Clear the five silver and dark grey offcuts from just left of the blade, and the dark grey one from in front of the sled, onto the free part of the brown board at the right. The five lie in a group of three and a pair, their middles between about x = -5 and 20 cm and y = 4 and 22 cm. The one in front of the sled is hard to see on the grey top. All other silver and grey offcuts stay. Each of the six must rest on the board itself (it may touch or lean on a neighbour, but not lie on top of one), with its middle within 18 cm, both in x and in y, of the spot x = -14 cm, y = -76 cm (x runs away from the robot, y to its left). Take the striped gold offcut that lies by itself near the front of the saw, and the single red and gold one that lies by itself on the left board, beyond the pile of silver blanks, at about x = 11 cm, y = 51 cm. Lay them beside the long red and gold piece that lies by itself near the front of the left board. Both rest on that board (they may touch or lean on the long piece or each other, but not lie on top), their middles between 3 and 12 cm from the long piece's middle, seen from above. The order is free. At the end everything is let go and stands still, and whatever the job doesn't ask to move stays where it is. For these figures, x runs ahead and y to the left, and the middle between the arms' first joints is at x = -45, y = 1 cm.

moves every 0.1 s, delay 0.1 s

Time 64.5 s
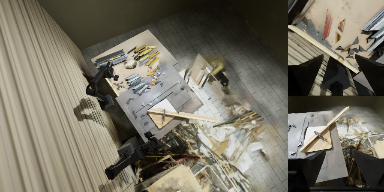C576 R529774223559574531547500412071 L412806375500600501596501472086

R468551537495494511488
R468551537495494511500
R468550537494494511487
R468549537494494510500
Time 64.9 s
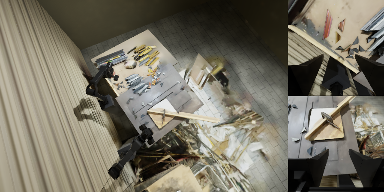C576 R516794238544584530554501416055 L412806375500600501596501472086

R470547535493495509489
R473544532493495508500
R486534523496497505495
R496526515498499502500
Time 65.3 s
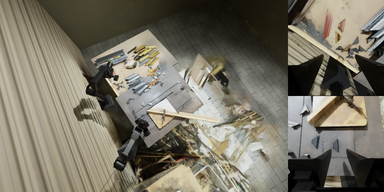C576 R505812250533591525559500420042 L412806375500600501596501472086

R501514505
R500504502
hold
hold
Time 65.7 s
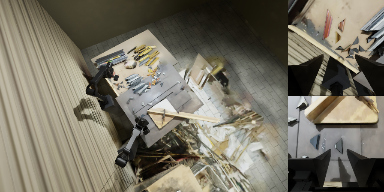C576 R505815252533591524559500420042 L412806375500600501596501472086

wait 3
R503511500499497500500
R507521500499494499500
R507524501499496499500
R506519503
R503510502
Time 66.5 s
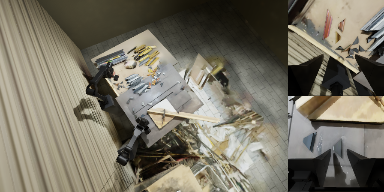C576 R508823252533591525563499422042 L412806375500600501596501472086

R501504500
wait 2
R500502501
R500504501
R500503501499499501500
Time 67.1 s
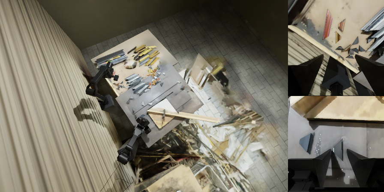C576 R508824253533591525563499422042 L412806375500600501596501472086

R501504500
R500500500500500500500
R500500500
R500501499
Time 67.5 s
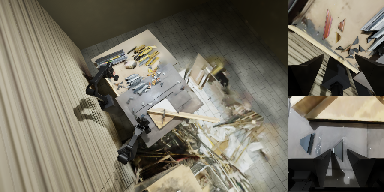C576 R509824253533591525563498422042 L412806375500600501596501472086

R500499499
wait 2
R500499499
R500499500500499500495
R500499500500499500495
R500500500500500500492
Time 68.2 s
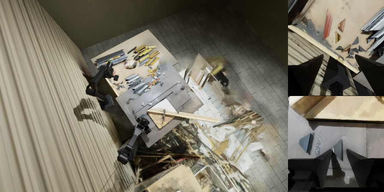C576 R509824252533591524563498422035 L412806375500600501596501472086

R499500500500500500492
R500500500500500500492
R500499500500500500492
R500499500500500500495
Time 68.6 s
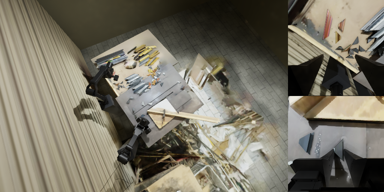C576 R509824252533591524563498422025 L412806375500600501596501472086

R500499500500500500492
R500499501500500500492
R500500500500500500495
R500500500500500500492
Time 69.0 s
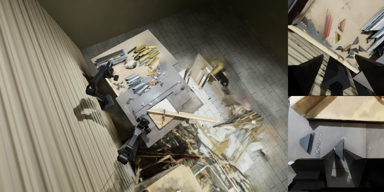C576 R509824252533591524563498422023 L412806375500600501596501472086

R499501500500500500495
R500500500500500500495
R499495499500500500506
R499489499
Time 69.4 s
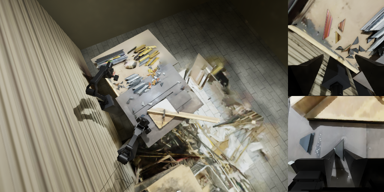C576 R508823252533591524563498422023 L412806375500600501596501472086

R498484498
R498481498
R498489499
R499496500
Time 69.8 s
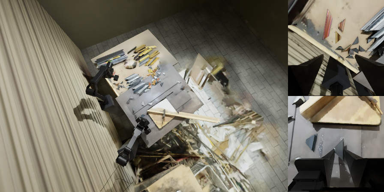C576 R508817252533591524563498422023 L412806375500600501596501472086

hold
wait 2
R501489494
R502478488500502500500
R513474471500507500500
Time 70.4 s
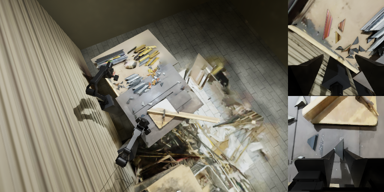C576 R508813250533591524562498421023 L412806375500600501596501472086

R524475458500512500500
R535485448500517500500
R539492446500519500500
R541498445500520500500
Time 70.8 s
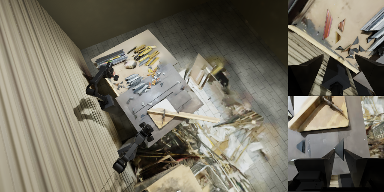C576 R520806230538591516544498410023 L412806375500600501596501472086

R541499446500521500500
R542500446500520500500
R542500446500519500500
R542499445500518500500
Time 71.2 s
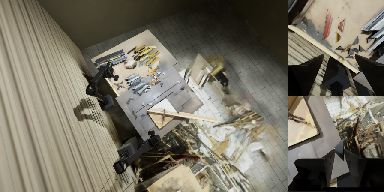C576 R537806208540591505516498401023 L412806375500600501596501472086

R542499447500518500500
R543499446500517500500
R542500446500515500500
R542500446500514500500
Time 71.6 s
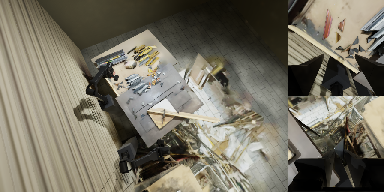C576 R554806186540591495492498400023 L412806375500600501596501472086

R542499446500513499500
R541499446500512499500
R541498447500510499500
R542502447500509500500
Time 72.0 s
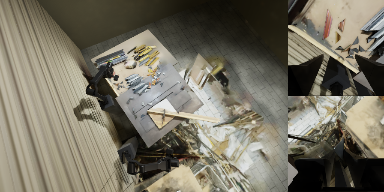C576 R570806164540591488475498403023 L412806375500600501596501472086

R542504447500508500500
R541513449500507500500
R541520451500506500500
R539531456500504500500
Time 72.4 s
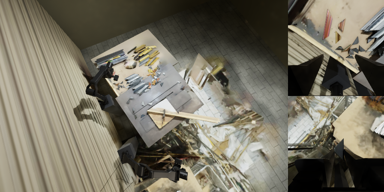C576 R587812142538591484465498406023 L412806375500600501596501472086

R537536459500504500500
R530536467
R524534474
R516528485
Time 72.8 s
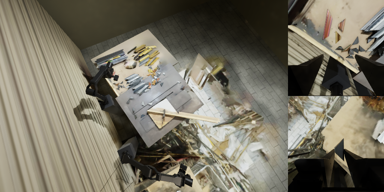C576 R598826129537591483461498408023 L412806375500600501596501472086

R510523492
R506520497499500500500
R504518498
R502510499
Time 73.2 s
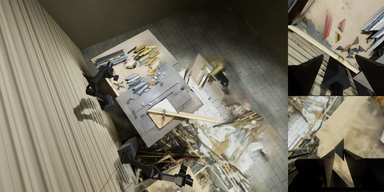C576 R601835127537591482461498408023 L412806375500600501596501472086

R501504500
R500501501
hold
hold
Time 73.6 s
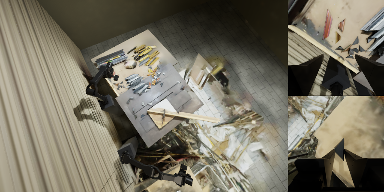C576 R601836127537591482461498408023 L412806375500600501596501472086

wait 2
R500502500
R500503499
R500505499
R500505500
R500506500
R500506501
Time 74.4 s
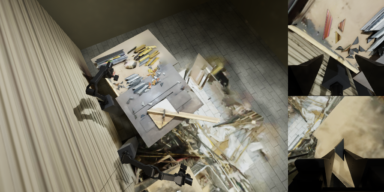C576 R601837126537591482461498408023 L412806375500600501596501472086

R500506500
R500505500501500500500
R500504500
R500504501
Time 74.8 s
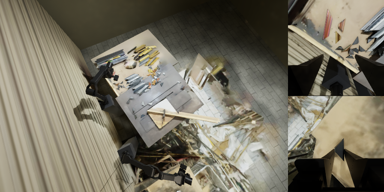C576 R601839126537591482461498408023 L412806375500600501596501472086

R500504501
R500504500
R500504500
R500504501
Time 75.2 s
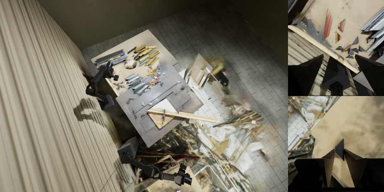C576 R601841126537591482461498408023 L412806375500600501596501472086

R500504500
R500504501
R500504500
R499506500
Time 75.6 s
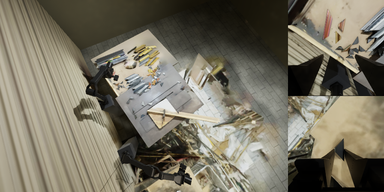C576 R602841126538591482461498408023 L412806375500600501596501472086

R500500500
hold
hold
hold
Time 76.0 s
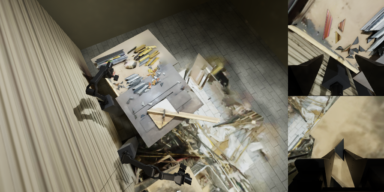C576 R602841126537591482461498408023 L412806375500600501596501472086

R500500501500500499515
R500499500500500499515
R500500500500500500509
hold
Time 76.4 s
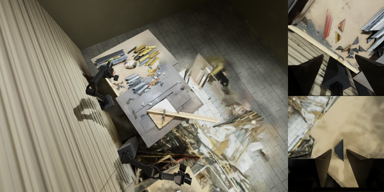C576 R602841126538591482461498408038 L412806375500600501596501472086

hold
hold
hold
hold
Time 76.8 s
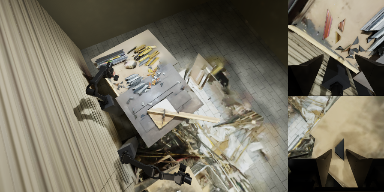C576 R602841126538591482461498408037 L412806375500600501596501472086

R496489502
R492478504
R484466514500496500500
R477461522500493500500
R470460532500489501500
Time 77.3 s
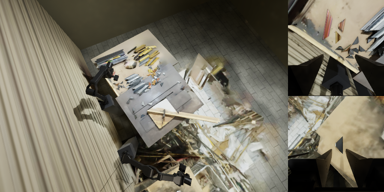C576 R596829131538591484466498406037 L412806375500600501596501472086

R466457536499487500500
R462461541499485500500
R460465543500485501500
R459473545500483501500
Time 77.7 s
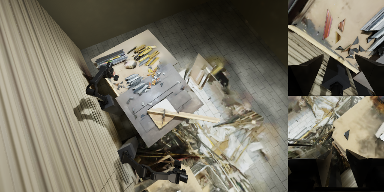C576 R582813147540591492485498401037 L412806375500600501596501472086

R458479547500482500500
R456489551500481500500
R456495552500480500500
R455499552499479501500
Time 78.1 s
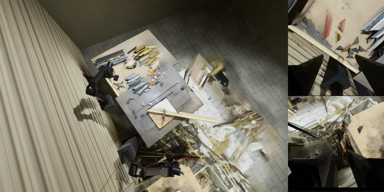C576 R565807167540591503511498401037 L412806375500600501596501472086

R455500551499478500500
R455501552500476500500
R456500552500475500500
R455500552500473500500
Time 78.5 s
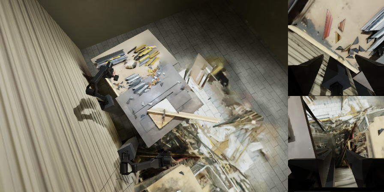C576 R548806189537591516543498410037 L412806375500600501596501472086

R455500552500472500500
R454501552500471501500
R454500553499470500500
R454501553499468500500
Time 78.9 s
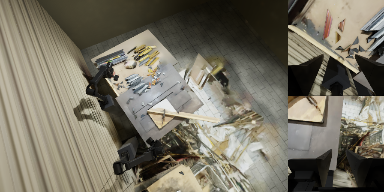C576 R529806210528592529575498434037 L412806375500600501596501472086

R454500552500468500500
R454500551500468500500
R454500552500467500500
R454500552500468500505
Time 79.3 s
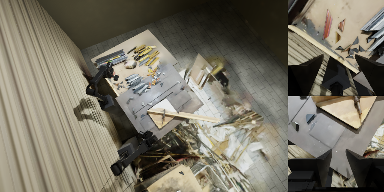C576 R511806232512592538597498474037 L412806375500600501596501472086

R454499552500469500505
R454500551500471500500
R454501551500472500500
R459507546500474500500
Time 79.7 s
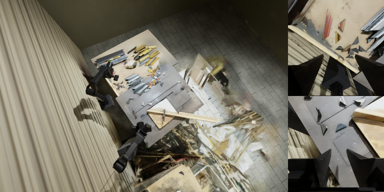C576 R493806253495592540599499516041 L412806375500600501596501472086

R465511541500476499500
R479515526500486499500
R490516516500494500500
R497510506
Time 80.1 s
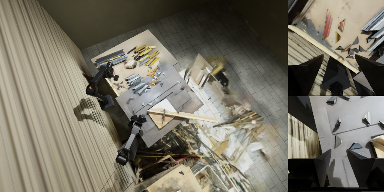C576 R483812265487592537593498537041 L412806375500600501596501472086

R499504502
hold
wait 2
R499505506500503501500
R497512511500506502500
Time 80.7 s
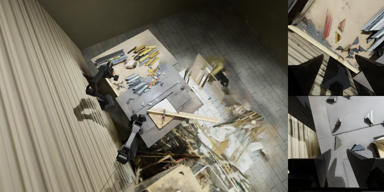C576 R482814266486592537593499537041 L412806375500600501596501472086

R497515512500506502500
R497515510499504501500
R498514508
R498513506
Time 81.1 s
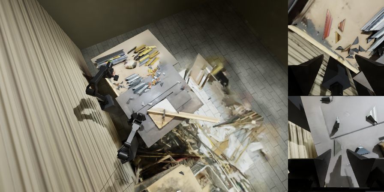C576 R481820270487592538595501531041 L412806375500600501596501472086

R498513505
R498512505
R499507503
R500503500
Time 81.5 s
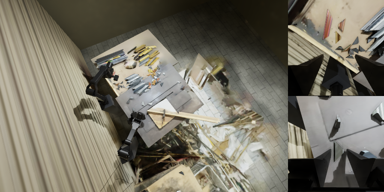C576 R480824272487592538595501531041 L412806375500600501596501472086

R500500500500500500495
R500501500500500500495
R500500500500500500492
R500501499500500500492
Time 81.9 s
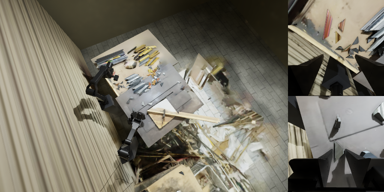C576 R480824272487592538595501531035 L412806375500600501596501472086

R500500500500500500492
R500500500500500500492
R500500500500500500495
R500500500500500500492
